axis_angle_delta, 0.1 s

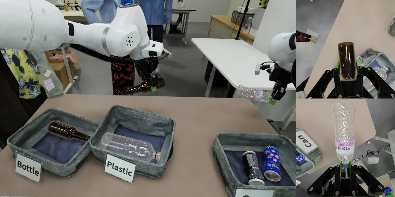R 599 -582 135, 3 -2 -100, 86 -52 4, 30. L 619 -10 183, 17 -24 -96, -84 -55 -1, 55. Camera -46 7 580, 82 -1 -57, 0 -100 2

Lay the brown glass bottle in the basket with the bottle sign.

right position: -0.2 0.6 0.6; rotation: -0.04 -0.65 0.76 0.5; gripper: 0.0
left position: -0.4 0.5 0.6; rotation: -0.04 -0.03 -1.00 1.4; gripper: 1.5
